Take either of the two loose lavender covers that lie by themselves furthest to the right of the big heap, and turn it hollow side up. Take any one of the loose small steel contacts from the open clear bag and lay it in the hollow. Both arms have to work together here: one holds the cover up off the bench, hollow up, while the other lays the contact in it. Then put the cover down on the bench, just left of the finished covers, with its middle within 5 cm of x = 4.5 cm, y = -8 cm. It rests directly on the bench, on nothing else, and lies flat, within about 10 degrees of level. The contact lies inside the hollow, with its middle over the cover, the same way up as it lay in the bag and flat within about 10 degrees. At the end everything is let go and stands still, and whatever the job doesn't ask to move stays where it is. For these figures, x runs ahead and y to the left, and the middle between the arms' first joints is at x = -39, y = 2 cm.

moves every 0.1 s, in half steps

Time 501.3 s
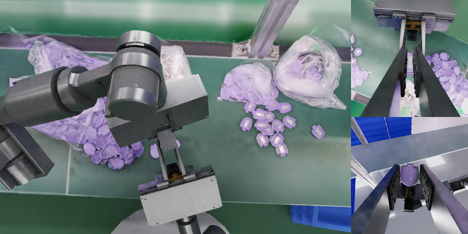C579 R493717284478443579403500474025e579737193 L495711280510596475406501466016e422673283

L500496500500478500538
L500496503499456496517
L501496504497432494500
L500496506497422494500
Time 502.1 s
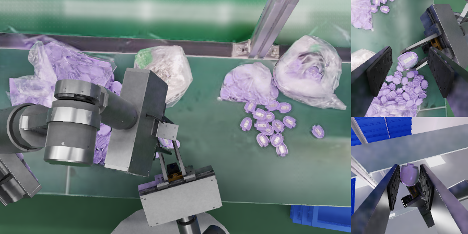C579 R493717284478443579403500474025e579737193 L495709283534594497488502401044e415689277

L502504507500420494500
L500504506500436494500
L499506504499450496500
L500508503499474499500
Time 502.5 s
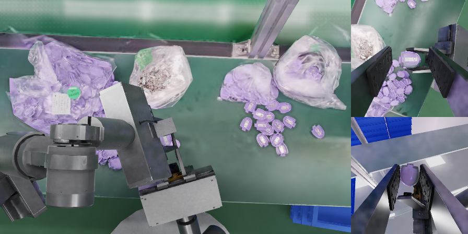C579 R493717284478443579403500474025e579737193 L495710284535593512532500405044e418696272

L501508501e492500503
L501504501e490496507
hold
hold
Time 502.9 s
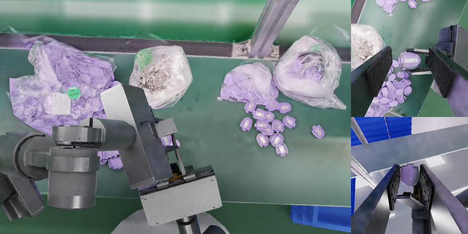C579 R493717284478443579403500474025e579737193 L495711284535593513533501406044e417696272

hold
L499504501
L499510501
L500516500500504500500
L500520500
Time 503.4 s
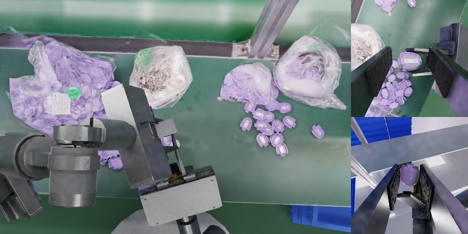C579 R493717284478443579403500474025e579737193 L495713284535593512531500405044e416697272

L500516500500504500500
L500510500
L499504501
hold
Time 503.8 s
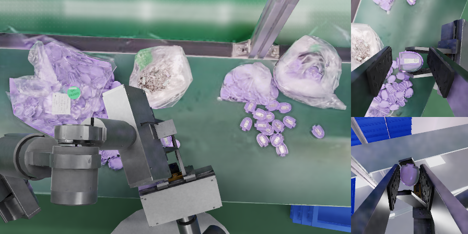C579 R493717284478443579403500474025e579737193 L495715284535593512530500405044e415698271

hold
hold
L500500500500500500483
L500500500500500500483
L500500500500500500494
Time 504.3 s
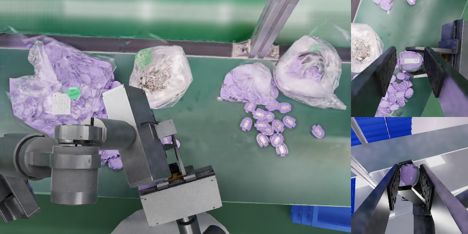C579 R493717284478443579403500474025e579737193 L495715284535593512530501405033e415698271

L500500500500500500494
L500500500500500500494
L500500500500500500504
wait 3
R504508490500500500515
R507516479500500500515
R533518463e522506446 L499502513
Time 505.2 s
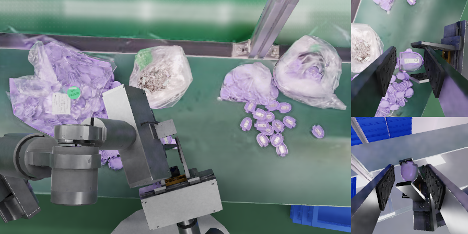C579 R494718280479443579403500474039e581737191 L495715285535593512530501405033e414698271

R560518453e544508426 L495502526
R586512455 L515522537500504500500
R600502461 L535544545500508500500
R604500465 L553562532500508500500e518516481
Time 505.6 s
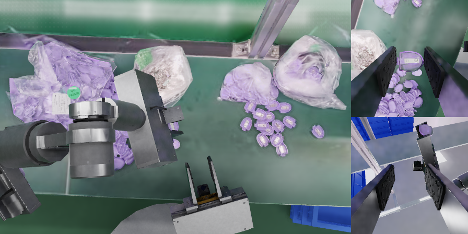C579 R512719271479443579403500474040e595738178 L500722293535593510526501403033e414698271

R600498466e577488424 L568570519500510500500e534522474
R584500471e557486424 L575574512499510499500
R568502474 L574574513499510499500
R544500484 L561580509500508500500
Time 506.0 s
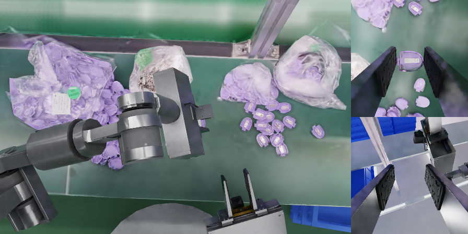C579 R529719265478443579403500474039e609735166 L515739296536593507518500402033e421701267

R525500491 L552584506500506500500
R513500496 L534574502e524528464
Re494498486 L518564498e518532462
Re491498486 L510546496
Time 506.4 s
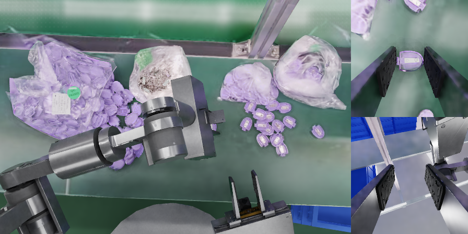C579 R532718265479443579403500474040e611735164 L521754297536593506516500401033e425705261

L506526497
L503512500
L500506500
Le506508489
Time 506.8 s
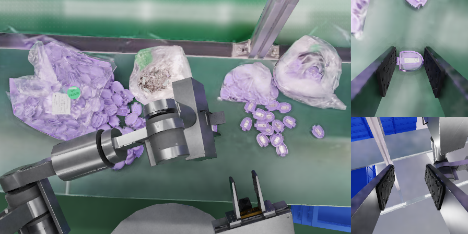C579 R532718265479443579403500474040e611734164 L522757297537593506516500401033e425706260

Le506508489
hold
hold
hold
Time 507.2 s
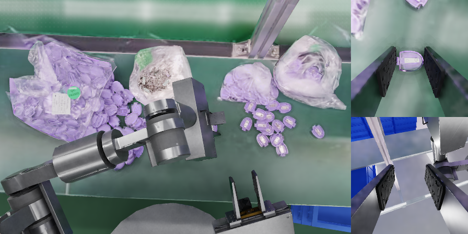C579 R532718265479443579403500474040e611734164 L522757297537593506516501401033e426707258

L500500500500500500514
L500498500500500500514
L500490500
L500482500
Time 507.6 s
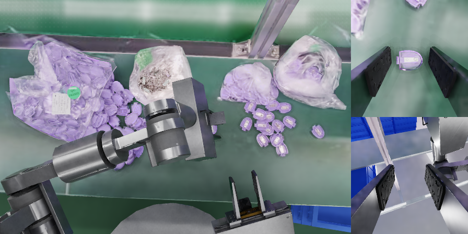C579 R532718265478443579403500474040e611734164 L522756296536593506516501401046e426707259

L493462502
L484446502
L482448502
L480454503
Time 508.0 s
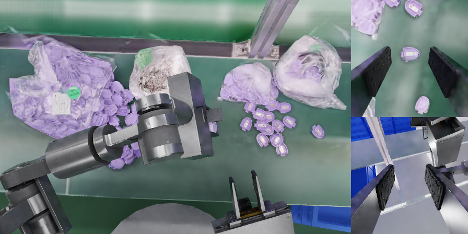C579 R532718264478443579403500474040e611734164 L519745296537593506516500401046e426704261

L484470502
L492482500
L497492500
hold
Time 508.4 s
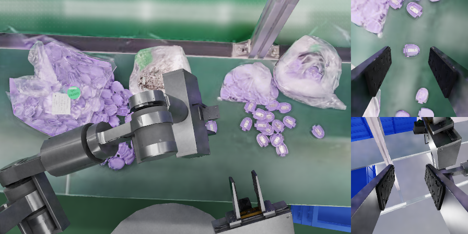C579 R532718265478443579403500474040e611734164 L517742297537593506516501401046e425703262

hold
hold
hold
hold
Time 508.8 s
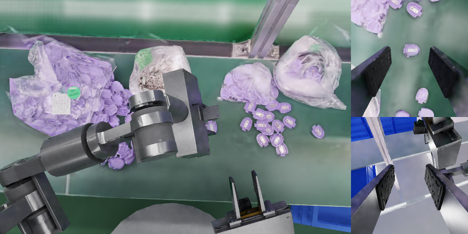C579 R532718265478443579403500474040e611734164 L517742297537593506516501401046e425703262

hold
hold
hold
hold
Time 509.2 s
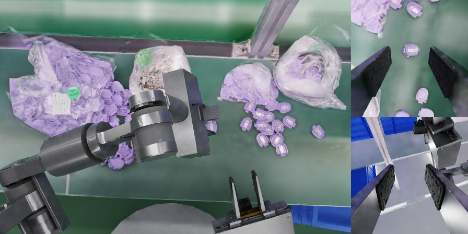C579 R532718265478443579403500474040e611734164 L517742297537593506516501401046e425703263

hold
hold
hold
hold
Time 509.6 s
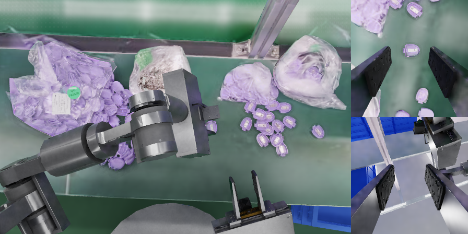C579 R532718265478443579403500474040e611734164 L517742297537593506516501401046e425703263

done
